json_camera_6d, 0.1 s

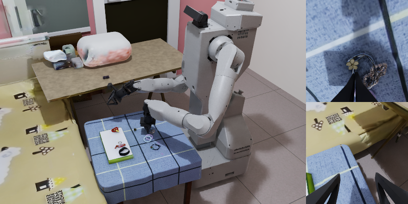R -303 -6 2059, -79 47 40, 9 -56 83, 58. L -35 194 2030, -1 80 60, 100 5 -4, 2. Camera 1322, 0 -83 -56
{"right": {"position": [-0.303, -0.006, 2.059], "rotation": [-0.612, -0.684, -0.396, 0.089, -0.558, 0.825], "gripper": 0.058}, "left": {"position": [-0.035, 0.194, 2.030], "rotation": [0.064, -0.601, 0.796, 0.998, 0.050, -0.043], "gripper": 0.002}}

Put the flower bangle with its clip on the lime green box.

{"right": {"position": [-0.303, -0.006, 2.059], "rotation": [-0.612, -0.684, -0.396, 0.089, -0.558, 0.825], "gripper": 0.059}, "left": {"position": [-0.031, 0.196, 2.032], "rotation": [0.071, -0.601, 0.796, 0.997, 0.042, -0.057], "gripper": 0.000}}
